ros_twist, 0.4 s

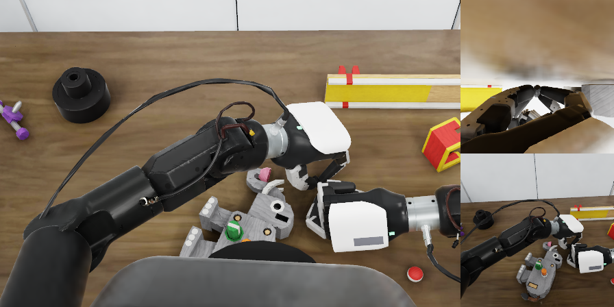R 435 -101 13, 76 40 -51, -47 88 0, 8, tips -5 129 178, -4 155 174, -14 122 115, -33 124 111, -52 127 109. L 457 -90 20, -18 -8 -98, 47 -88 -1, 7, tips 9 131 174, 7 156 172, 17 123 114, 36 124 110, 55 127 108. Camera -5 -6 864, 52 5 -85, 0 -100 -6

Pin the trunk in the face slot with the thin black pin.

right_twist: {linear: {x: 0.000, y: 0.000, z: 0.000}, angular: {x: 0.00, y: 0.00, z: 0.00}}
right_gripper: {position: 0.000}
right_thumb: {thumb_x: 0.000, thumb_y: 0.000, thumb_z: 0.000}
right_index: {index_x: 0.000, index_y: 0.000, index_z: 0.000}
right_middle: {middle_x: 0.000, middle_y: 0.000, middle_z: 0.000}
right_ring: {ring_x: 0.000, ring_y: 0.000, ring_z: 0.000}
right_little: {little_x: 0.000, little_y: 0.000, little_z: 0.000}
left_twist: {linear: {x: 0.001, y: 0.000, z: 0.001}, angular: {x: 0.00, y: 0.00, z: 0.01}}
left_gripper: {position: 0.028}
left_thumb: {thumb_x: 0.001, thumb_y: -0.016, thumb_z: 0.008}
left_index: {index_x: 0.001, index_y: 0.013, index_z: 0.006}
left_middle: {middle_x: 0.000, middle_y: 0.000, middle_z: 0.000}
left_ring: {ring_x: 0.000, ring_y: 0.000, ring_z: 0.000}
left_little: {little_x: 0.000, little_y: 0.000, little_z: 0.000}
